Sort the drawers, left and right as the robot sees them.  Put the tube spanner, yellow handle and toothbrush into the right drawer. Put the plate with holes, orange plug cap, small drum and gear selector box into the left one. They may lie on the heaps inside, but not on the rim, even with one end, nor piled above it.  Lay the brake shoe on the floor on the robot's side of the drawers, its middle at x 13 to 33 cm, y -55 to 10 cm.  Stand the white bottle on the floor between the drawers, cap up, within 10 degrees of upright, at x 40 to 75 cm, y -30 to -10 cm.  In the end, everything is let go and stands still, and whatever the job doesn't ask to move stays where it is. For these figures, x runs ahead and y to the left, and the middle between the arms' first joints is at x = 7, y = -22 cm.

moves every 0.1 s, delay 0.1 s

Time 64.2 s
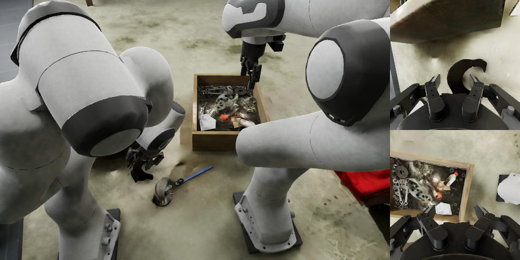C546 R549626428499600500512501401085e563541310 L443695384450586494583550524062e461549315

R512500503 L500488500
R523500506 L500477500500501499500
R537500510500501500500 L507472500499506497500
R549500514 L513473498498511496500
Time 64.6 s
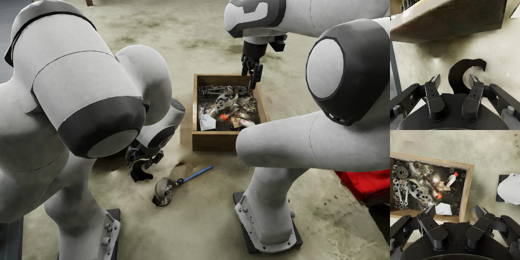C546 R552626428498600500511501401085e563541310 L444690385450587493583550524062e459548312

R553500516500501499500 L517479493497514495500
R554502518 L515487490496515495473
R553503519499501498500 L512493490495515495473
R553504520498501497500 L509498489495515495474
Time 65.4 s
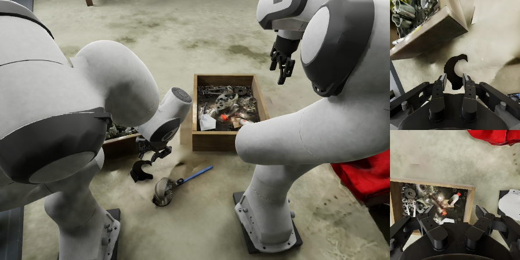C546 R580625435497600502507502400085e563538317 L455682386458590504590543495035e450545303

R555505520498500498500 L519507486493516491500
R555505520498500498500 L520508486493516491500
R556505519498501497500 L522509486492516491500
R557505519497501497500 L523510486492516491500
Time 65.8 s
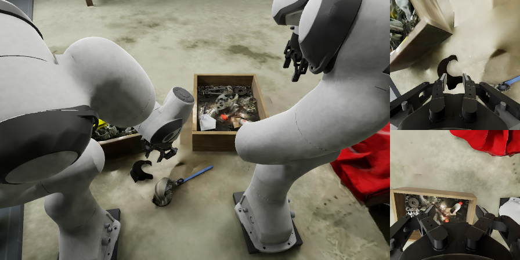C546 R595625439497600502506503400085e564536324 L462681386464593507590537478035e447543303

R556505519497501497500 L525510485492516491500
R556505519497500497500 L528509486492517491500
R557505519497500497500 L530508486492518491500
R551505518498500497500 L528507487492516491500
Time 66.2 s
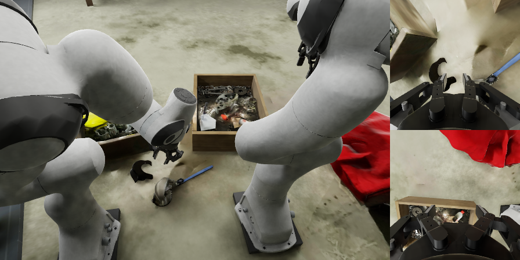C546 R609625442498600502505502400085e565535332 L470682384471595509587530462035e444541306

R536506514498500498500 L532507488491518491500
R522506510 L536507488491521490500
R511505507 L539508487490523489500
R506504506 L541508485489524488500
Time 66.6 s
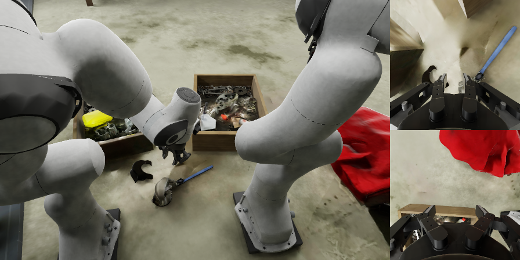C546 R617625445499600501504501400085e566534338 L479681384480597510579523444035e441539311

R504503504 L538509484488525488500
R504503504 L536510485488525488500
R503503503 L532510486489523488500
R503503502 L529510486489522488500e470495573
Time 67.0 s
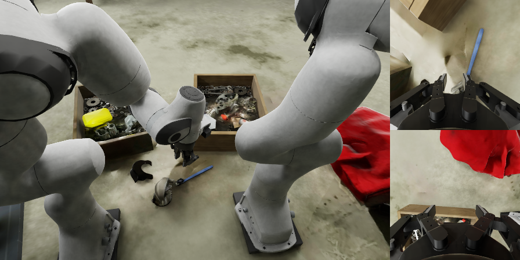C546 R618626445500600500505500400085e567534340 L489682383489599509564514424035e437537321

R502502501 L522508486490515490500
L518512484490510493500
L515516483492506495500e472506574
R498498500 L514518483493503495500e476509570
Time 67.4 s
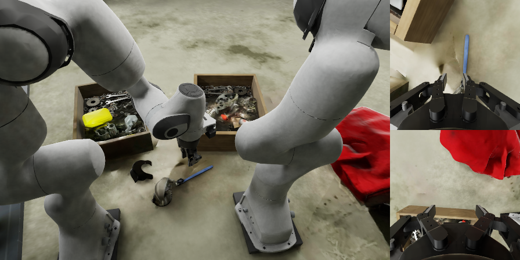C546 R619626446500600500505500400085e567534341 L494682384494600507552509415035e432536334

R498498500 L516519480492501495500
R497499500 L515519480491500495500
R498499499 L514518480492500496500
R498499499 L512518481494501497500
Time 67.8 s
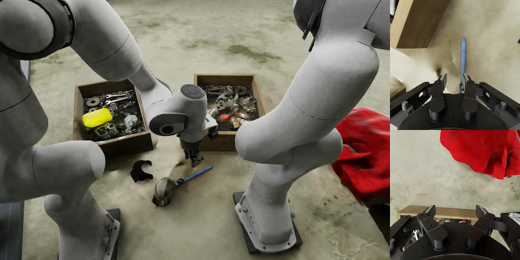C546 R618626446500600500505500400085e567534341 L497684383497600504551505414035e429537345

R498499499 L510517482495501497500
R498499499 L507515483495500498500
R498499499 L505514483495499498500
L503513484495499498500
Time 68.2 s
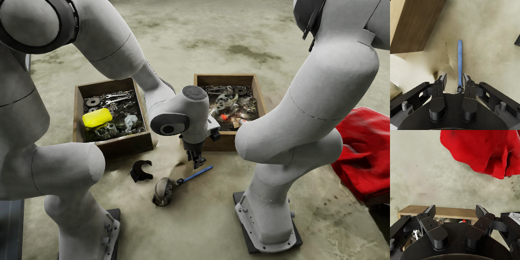C546 R618626446500600500505500400085e567534341 L499685382498600504550504413035e428538349

L502513485495499498500
L502513484495499499500
L502513484495499499500
L503512485495499498500
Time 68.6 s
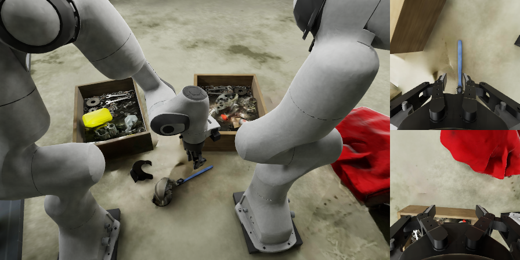C546 R618626446500600500505500400085e567534341 L499686382498600503550504414035e428539351

L503510487496500498500
L502506491497500499500
L500503496
hold
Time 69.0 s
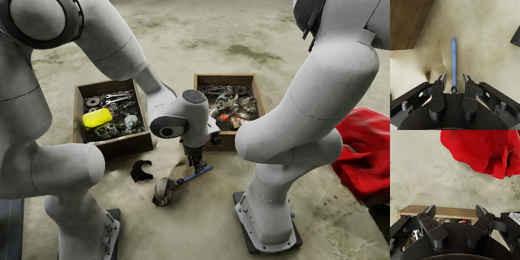C546 R618626446500600500505500400085e567534341 L500689378500600498550498414035e428541355

L499498503
L499497504
R499501498 L499497504
R499501498 L499497503
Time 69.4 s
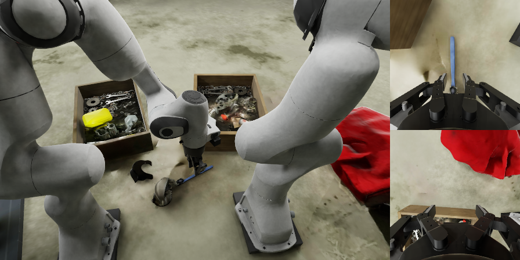C546 R618626446500600501505501400085e567534341 L500689378500600498550498414035e428541356

R499502498 L499497503
R499502498 L498498502
R500501499 L498498502
R500501499 L498498502
L498498501
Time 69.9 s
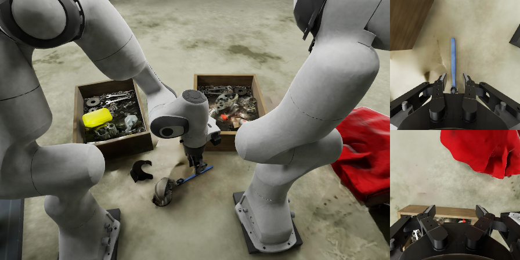C546 R618626446500600500505500400085e567534341 L500689379500600499550499414035e428541356

L498499500
L498500498
L498501497
L498501497
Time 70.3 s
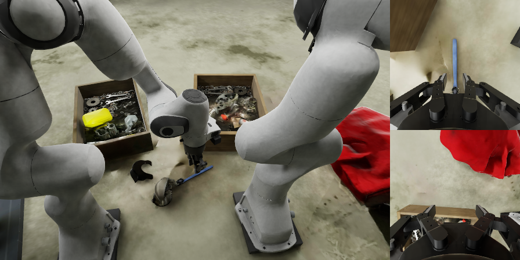C546 R618626446500600500505500400085e567534341 L500688379500600500550500413035e428540355

L498501497
L498501497
L499501498
hold
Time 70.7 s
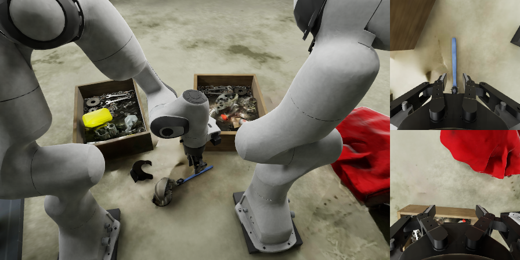C546 R618626446500600500505500400085e567534341 L500689379499600500550500413035e428540355

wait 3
L500503501
L499506501
L498509501
L498511500500501499500
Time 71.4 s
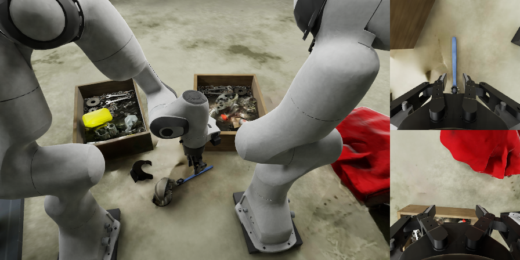C546 R618626446500600500505500400085e567534341 L499689379498600500551501414035e428540355

L500513499
L502514497498502498500
L503515496498502497500
L504516496497502497500
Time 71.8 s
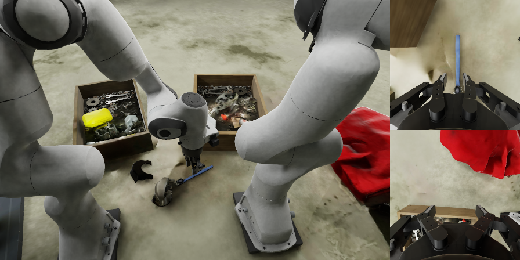C546 R618626446500600500505500400085e567534341 L497691380498600503550504413035e429541356

L505517495496501497500
L505518495496501498500
L506518495496501498500
L508517496497501498500
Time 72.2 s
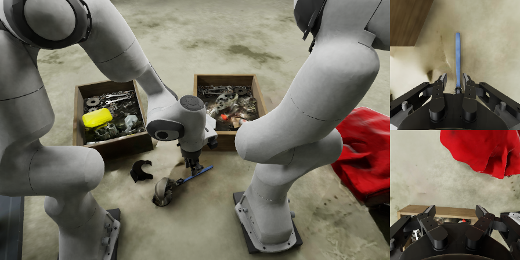C546 R618626446500600500505500400085e567534341 L496694379498600502549503413035e430542358

L509517497497501497500
L510517499497501497500
L509515499497500498500
L509515499497500498500
